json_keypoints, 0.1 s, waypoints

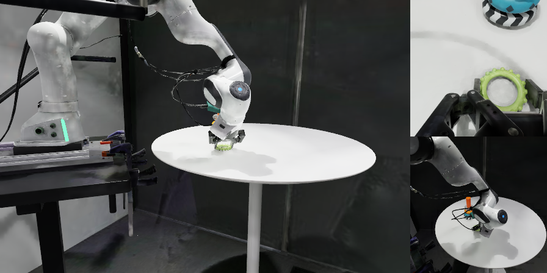R 587 -46 14, 12 70 -71, 98 -18 0, 65. Camera 119 -1203 345, 31 92 -23, 95 -32 0
{"arm": {"points": [572.3, -129.1, 99.0, 545.2, -38.2, 14.2, 628.5, -53.0, 13.9]}}

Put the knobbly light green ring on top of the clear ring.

{"arm": {"points": [573.0, -125.8, 140.0, 565.8, -38.7, 54.7, 610.0, -46.7, 54.7]}}
